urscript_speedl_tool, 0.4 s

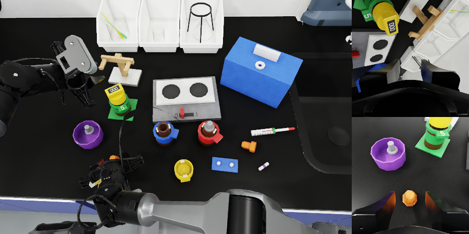R -209 642 220, -27 70 66, 92 0 38, 51. L -228 468 396, 38 66 65, -46 -48 75, 34. Camera 697, -4 87 48, 100 4 0

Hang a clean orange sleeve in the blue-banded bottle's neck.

speedl(in_tool([-0.025, 0.006, 0.040, 0.00, 0.00, 0.00]), a=5) # right
rq_move(106) # right
speedl(in_tool([0.000, 0.000, 0.000, 0.00, 0.00, 0.00]), a=5) # left
rq_move(152) # left
